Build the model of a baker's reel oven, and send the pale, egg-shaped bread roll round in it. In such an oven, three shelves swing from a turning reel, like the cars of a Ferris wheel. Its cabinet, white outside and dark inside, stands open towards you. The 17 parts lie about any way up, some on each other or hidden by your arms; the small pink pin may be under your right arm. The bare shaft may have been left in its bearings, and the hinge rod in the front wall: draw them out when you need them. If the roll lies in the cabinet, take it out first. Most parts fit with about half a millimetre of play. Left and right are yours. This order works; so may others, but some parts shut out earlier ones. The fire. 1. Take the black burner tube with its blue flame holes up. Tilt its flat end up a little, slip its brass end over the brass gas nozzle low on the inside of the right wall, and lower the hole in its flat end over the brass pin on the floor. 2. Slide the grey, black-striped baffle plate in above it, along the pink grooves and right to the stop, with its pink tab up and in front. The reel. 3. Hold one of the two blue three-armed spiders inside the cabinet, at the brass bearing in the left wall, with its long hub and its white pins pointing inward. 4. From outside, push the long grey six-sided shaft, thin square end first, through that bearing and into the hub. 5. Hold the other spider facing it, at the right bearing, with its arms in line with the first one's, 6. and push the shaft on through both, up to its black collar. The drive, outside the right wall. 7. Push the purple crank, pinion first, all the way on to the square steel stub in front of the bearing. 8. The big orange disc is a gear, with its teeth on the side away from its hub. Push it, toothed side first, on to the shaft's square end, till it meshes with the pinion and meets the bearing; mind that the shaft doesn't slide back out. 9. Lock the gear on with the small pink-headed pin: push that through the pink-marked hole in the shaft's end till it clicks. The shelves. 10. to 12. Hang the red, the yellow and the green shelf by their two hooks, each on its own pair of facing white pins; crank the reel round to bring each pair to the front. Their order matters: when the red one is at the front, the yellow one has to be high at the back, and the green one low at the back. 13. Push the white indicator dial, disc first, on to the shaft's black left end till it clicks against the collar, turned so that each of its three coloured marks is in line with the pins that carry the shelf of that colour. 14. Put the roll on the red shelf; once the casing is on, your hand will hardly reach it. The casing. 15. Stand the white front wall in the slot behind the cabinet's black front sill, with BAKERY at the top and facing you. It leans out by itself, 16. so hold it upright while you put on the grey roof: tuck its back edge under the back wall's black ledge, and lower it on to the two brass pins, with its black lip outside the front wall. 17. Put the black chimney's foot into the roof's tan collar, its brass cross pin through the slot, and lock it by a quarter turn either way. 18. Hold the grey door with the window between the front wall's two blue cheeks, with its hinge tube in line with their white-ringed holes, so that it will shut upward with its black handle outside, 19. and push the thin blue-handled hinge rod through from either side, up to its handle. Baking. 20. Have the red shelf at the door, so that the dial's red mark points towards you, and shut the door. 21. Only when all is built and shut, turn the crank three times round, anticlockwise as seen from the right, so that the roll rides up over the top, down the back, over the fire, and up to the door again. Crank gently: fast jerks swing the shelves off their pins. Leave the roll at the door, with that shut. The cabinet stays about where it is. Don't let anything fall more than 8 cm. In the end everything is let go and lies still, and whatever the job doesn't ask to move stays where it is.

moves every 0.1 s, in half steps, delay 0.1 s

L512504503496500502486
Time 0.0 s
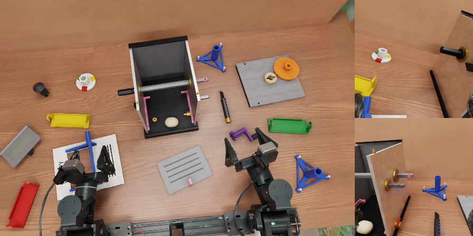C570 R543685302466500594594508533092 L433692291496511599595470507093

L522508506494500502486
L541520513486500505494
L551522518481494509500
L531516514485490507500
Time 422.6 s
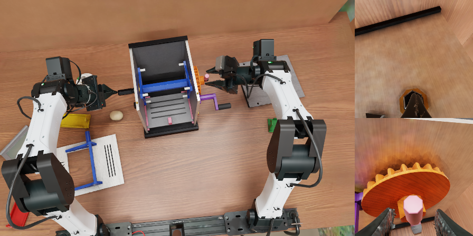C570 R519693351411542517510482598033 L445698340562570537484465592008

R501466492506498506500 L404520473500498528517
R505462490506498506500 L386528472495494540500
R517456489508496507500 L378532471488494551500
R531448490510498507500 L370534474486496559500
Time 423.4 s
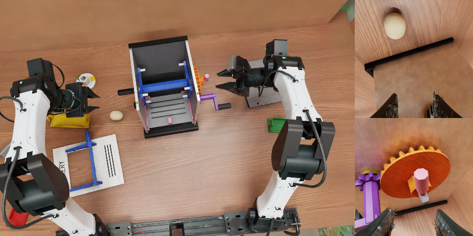C570 R530692348413547516513490599033 L429701332547584526496473596033

R568482503522500478500 L372548469476496558500
R568490501518500475500 L376544467476496556500
R571496495512500473500 L376542467476494554500
R577500496510502471500 L378540463474494554500
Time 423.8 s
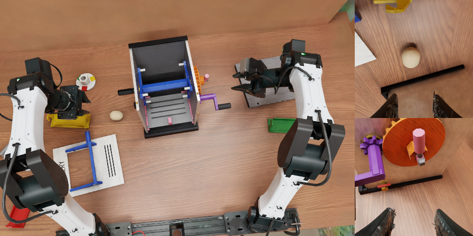C570 R542694346420558518513487598033 L421705329532593519501480598033

R579508496510500469500 L382544463474494550500
R577514496508500467500 L386546466476496548500
R575518495506500468500 L390548466477496546500
R575522493504500468500 L400548465479496541500
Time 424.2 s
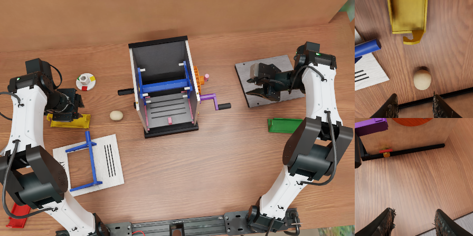C570 R556699344432571518512487598033 L414709327520597511504488599033

R575524491502498468500 L408548467481494537500
R573526489500498466500 L414552466482494533500
R575526487500498466500 L423556462480494529500
R575524485500498468500 L429554461480494525500
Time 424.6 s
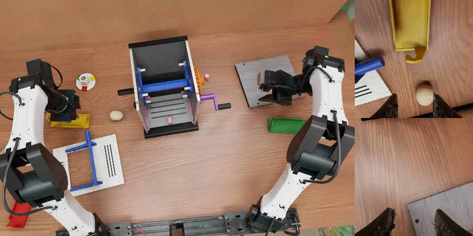C570 R568707342445583514510489599033 L410712327513599510505489599033

R578526482498498468500 L431548463482494525500
R553516488500498478500 L433540463484494523500
R551518484498498478500 L435536463484494523500
R558520478496496478500 L435532463482494523500
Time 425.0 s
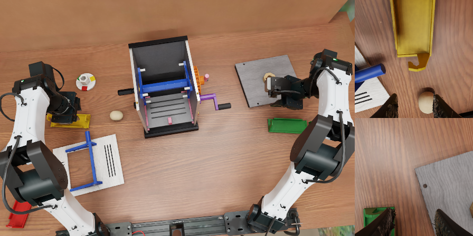C570 R579712339459591510508492599033 L410715327512599509505490599033

R564524473494498475500 L434530465484494523500
R552518478495498482500 L434528467484494523500
R541512481497496484500 L434528465484494523500
R535508485499496486500 L434528465484494523500
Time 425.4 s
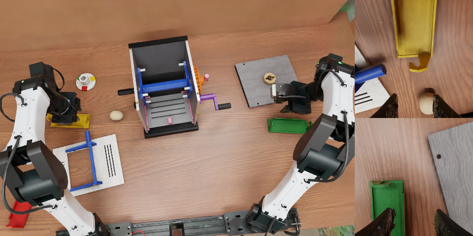C570 R588717335470595505507497600033 L410715327512599509505490599033

R533506486499498486500 L434528465484494523500
R529504488499498488500 L434528465484494523500
R525502490501498492500 L434528465484494523500
R519500491502498494500 L442524470486496521500
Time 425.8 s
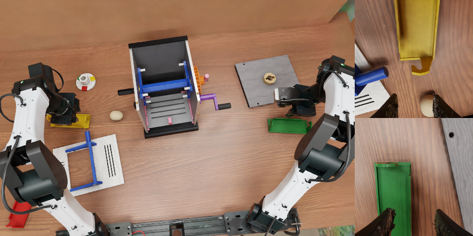C570 R594720332478597501506500600033 L408716325510599508504492600033

R517498493502498496500 L457518479489498517500
R512498495502498496500 L471508488493500516500
R512496497502498496500 L477504490493500514500
R512496495502500496500 L478504492495500514500
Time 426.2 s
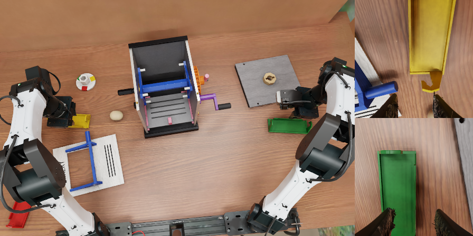C570 R597721330481598498505503600033 L404718323507600504504495600033

R510494499 L478504492495500512500
R504492500 L478504492495500512500
R500492502 L480502493495498512500
R498490504506498500500 L480502493495498512500
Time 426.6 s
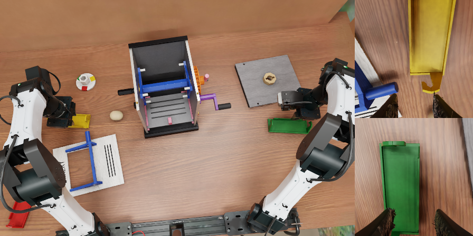C570 R599722329483599497505504600033 L404718323507600504504495600033

R496490504506500502500 L480504493495498512500
R496490504506500502500 L480502493495498512500
R496490504508500503500 L480502493495498512500
R496490506508500503500 L480504493495498512500
R496490504506500502500 L480502493495498512500
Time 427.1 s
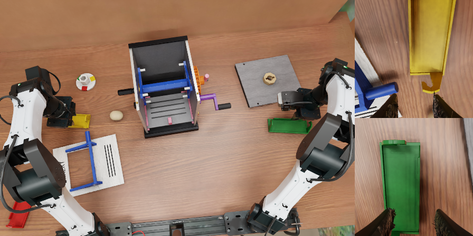C570 R599722329484599497505504600033 L404718323507600504504495600033

R496488506508500503500 L480502493495498512500
R496488506508500503500 L480504493495498512500
R496488506508500503500 L480502493495498512500
R496488506508500503500 L480502493495498512500
R496488504508500503500 L480502493495498512500
R496488504506500502500 L480504493495498512500
R496486504506500502500 L480502493495498512500
R498486506508500503500 L482502493495498510500
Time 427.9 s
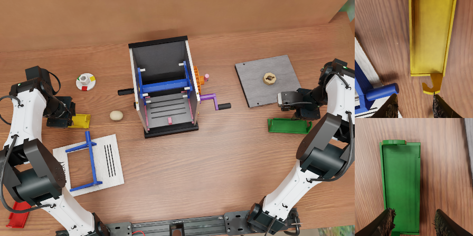C570 R599722329484599497505504600033 L403718323506600504504496600033

R497486508508500503500 L484502495495498508500
R497486508508500503500 L484502495495498508500
R497486508508500503500 L486502495497498508500
R497486508508500503500 L484500495497498508500
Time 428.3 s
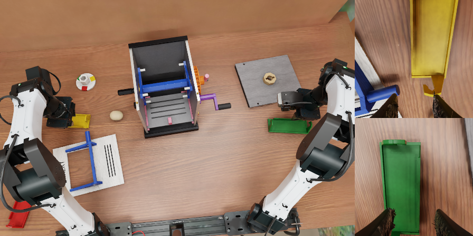C570 R599722329484599497505504600033 L403719323506600503504496600033

R497486508508500503500 L486498495497498508500
R497486508508500503500 L486498495497498508500
R495486508508500503500 L486498495497498508500
R496488506506500502500 L486498495497498508500
R496488504 L486498495497498508500
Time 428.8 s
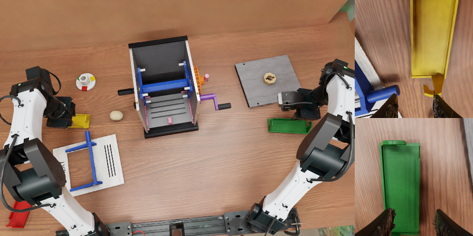C570 R599722329483598497505503600033 L403719323505600503504497600033

R498488504 L488498495497498508500
R498488504 L490498497
R500488504 L494498498
R500488504
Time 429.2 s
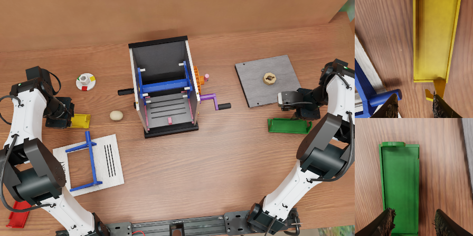C570 R598722330482598498505503600033 L402719322502600502504498600033

R500488504
R500488504
R498494504
R498498506506500498500
R494514502
R488528497500500502500
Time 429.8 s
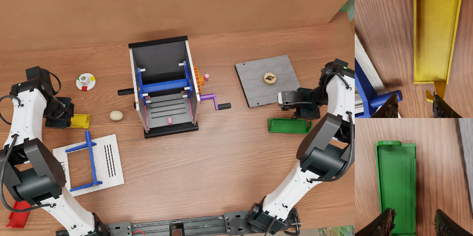C570 R599723331483598500505501600033 L401719322502600502504498600033

R484536495
R486542497
R486536493
R484536493496500504500
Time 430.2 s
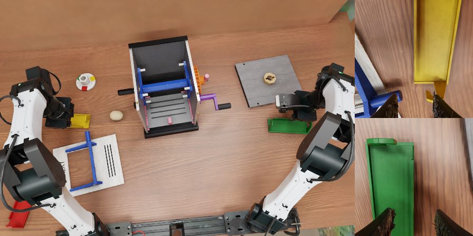C570 R599728331483599501505499600033 L401719322502600502504498600033

R484538495496500504500
R484536493494500504500
R482538493492500505500
R482538495494500506500
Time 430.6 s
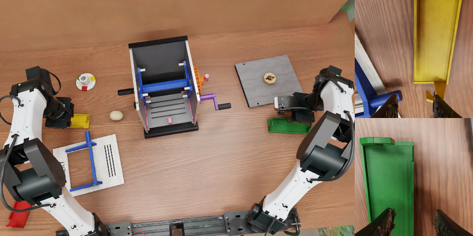C570 R598731331483599502505498600033 L401719322502600502504498600033

R480538493494500504500
R480536493492500503500
R480536493492500503500
R480534493494500504500
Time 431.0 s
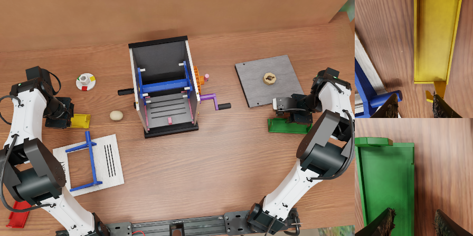C570 R598734331483598502505498600033 L401719322502600502504498600033

R483532491492502503500
R483526491492502503500
R484522495494502504500
R484518495492500503500
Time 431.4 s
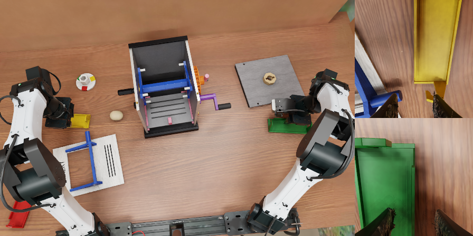C570 R598735331483598502505498600033 L401719322502600502504498600033

R484516493492500503500
R486516495494500502500
R486516497494500502500
R486516497494500502500
R486514497494500502500
R486516495494500502500
R488516495494500502500
R486514495494500502500
R488516495494500502500
R486516495494500502500
R486516495494500502500
R488516495494500502500
R486514495494500502500
R486516495494500502500
R488514495494500502500
R488516495494500502500
R488516495494500502500
R486516495494500502500
R486516495494500502500
R488516495494502502500
R488514495494500502500
R486514495494500502500
R488516495494500502500
R488516495494502502500
R486516495494500502500
R486514495494500502500
R482520495492502503500
R480524493490502503500
R476526492488502503500
R476528492488502503500
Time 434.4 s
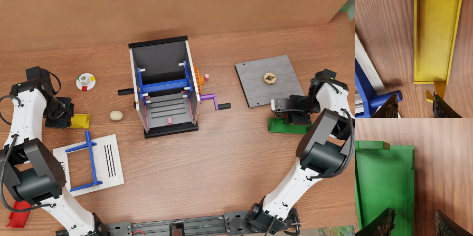C570 R597736331482598502505499600033 L401719322502600502504498600033

R481524491490502503500
R485520491490502501500
R487518491492502501500
R487518491492502501500
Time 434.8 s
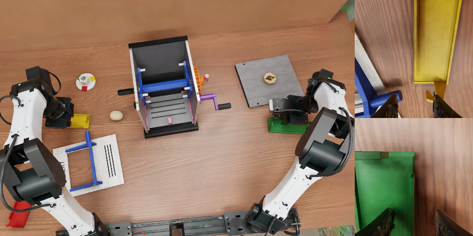C570 R596737331482598500505501600033 L401719322502600502504498600033

R494510494494500502500
R500502496498500500500
R500502496
R498502496
R496502496
R496504496
R496504496
R496504496
R498504496
R498504496
R498502496
R498502496
R498502496
R498502496
R498504496
R498504496
R498502496
R498502496
R498502496
R498502496
R498502496
R498502496
R498502496
R498502496
R500502496
R500502496
hold
R500502498498500500467
R500502498498500500467
R500502498498500500490
hold
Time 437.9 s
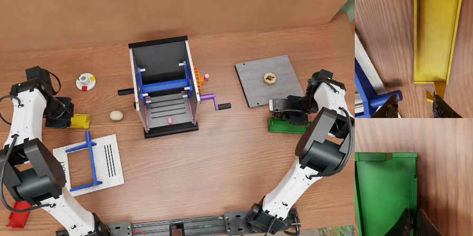C570 R596737330482598500505501600003 L401719322502600502503498600033

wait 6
R502496502
R502490502
R502474504
R501458508
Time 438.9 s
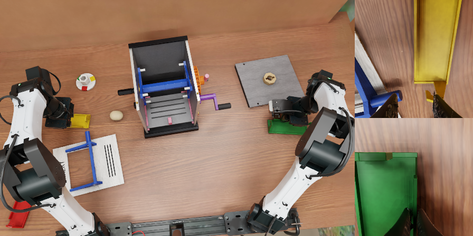C570 R595737329481598497505504600003 L401719322502600502503498600033

R491438515508500497499
R479420518512500495499
R449402518517500493499
R426392519521500493499
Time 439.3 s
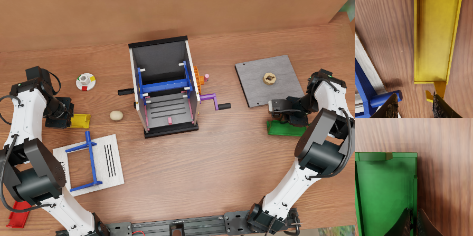C570 R592732327480598494504507600003 L401719322502600502503498600033

R415406508518500495499
R414428492512502499499
R419442484510504503499
R443456490508506503499
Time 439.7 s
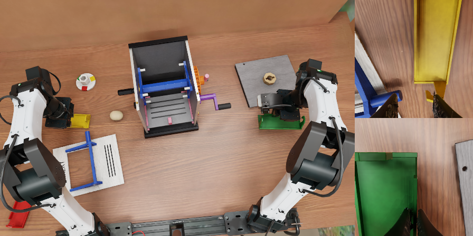C570 R580720328484599501501500600003 L401719322502600502503498600033

R443454486510506503499
R435454479510506505499
R420446474512504505499
R441454486512504505499
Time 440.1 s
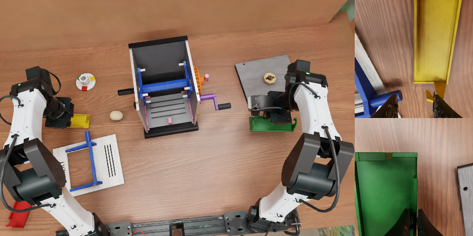C570 R571715324484599502501498600003 L401719322502600502503498600033

R441456480510504507499
R438460469508504507499
R423456460510502507499
R442460474512504507499
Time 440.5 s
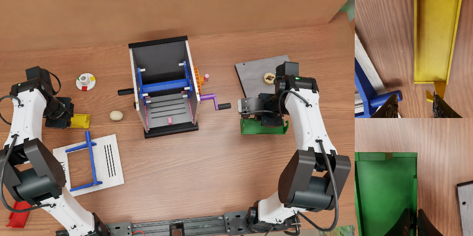C570 R561710320484599504500495600003 L401719322502600502503498600033

R444462470509504509499
R439468461507504509499
R425464452509502509499
R419460458511502509499
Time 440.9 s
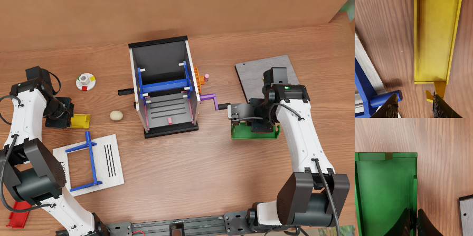C570 R552706315482598507498492600003 L401719322502600502503498600033

R416460466511502509499
R422468472510502507499
R421472482510502505499
R420472492512502501499
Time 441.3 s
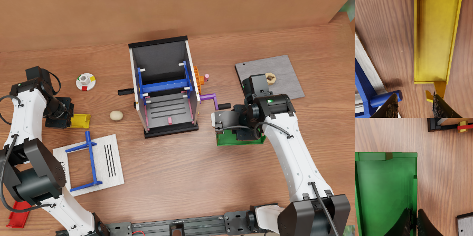C570 R539701309480597511494488599003 L401719322502600502503498600033

R422472502514502499499
R421466512518502499499
R418458520520502501499
R412456524522502502499
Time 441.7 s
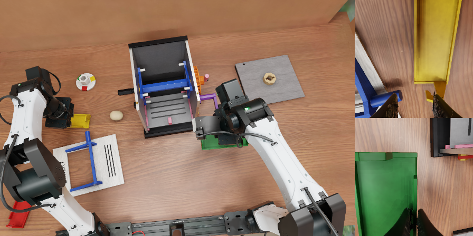C570 R526699307482598513489485598003 L401719322502600502503498600033

R438468522516504501499
R439472516514504503499
R431468511516504503499
R411464508520500505499
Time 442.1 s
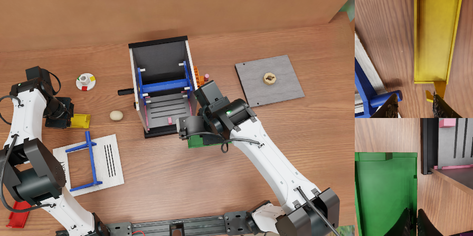C570 R515697307483597518486480597003 L401719322502600502503498600033

R435468509516504507499
R439468508516504507499
R430466503515504509499
R412462498517500509499
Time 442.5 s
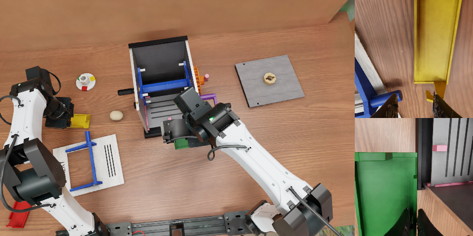C570 R505695306483596523484474595003 L401719322502600502503498600033

R412462504517502511499
R415462514517502511499
R435466533513504511499
R450470549511504511499
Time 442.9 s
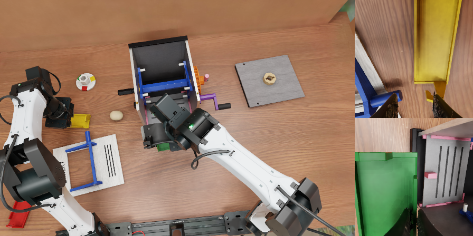C570 R492692305479594527481469593003 L401719322502600502503498600033

R465476564509506509499
R475478572509504509499
R480480581508504507499
R482480579508500507499
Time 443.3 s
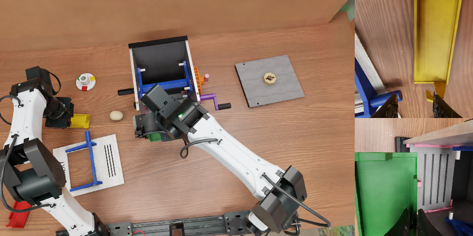C570 R487691313479593529483467593003 L401719322502600502503498600033

R484480555508498507499
R487482543506496506499
R485478541504496506499
R485478541504498506499
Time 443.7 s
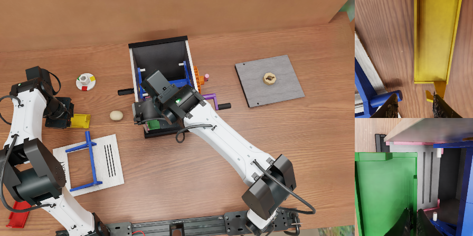C570 R486691322479593531484465592003 L401719322502600502503498600033

R487484535504498506499
R488484529504498506499
R490482527503498508499
R490482523503498508499
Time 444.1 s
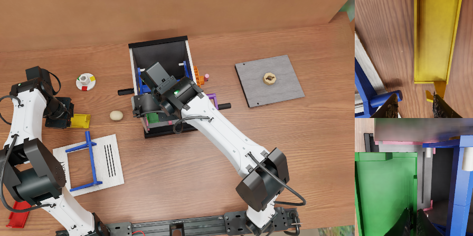C570 R485691326480593531484465592003 L401719322502600502503498600033

R490482523504498506499
R488482525504498506499
R490482521504498506499
R493484518502498506499
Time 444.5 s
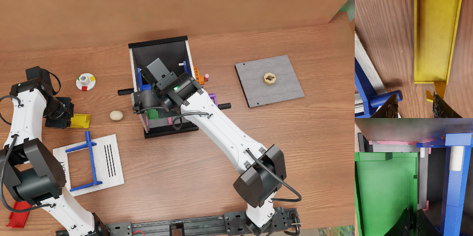C570 R485691329479593532484465592003 L401719322502600502503498600033

R491482515502498506499
R489482515503498508499
R491484511503498508499
R491484509504498506499
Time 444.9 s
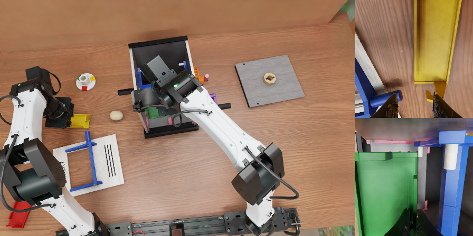C570 R485691330479593531484465592003 L401719322502600502503498600033

R491484509504498506499
R491484511504498506499
R491484509504498506499
R491484509504498506499
R491484509503500508499
R491484509503500508499
R491484509504500506499
R491484509504500506499
R491484511504500506499
R491484509503500508499
R491484511503500508499
R491484509504500506499
R491484509504500506499
R491482509504500506499
R491484511504500506499
R491484511504500506499
R491484509504500506499
R491482509504500506499
R491482509504500506499
R491482509503500508499
R491482509504500506499
R491484509504500506499
R489478513505500508499
R487472515505500510499
R487470517507500513499
R487468519507500515499
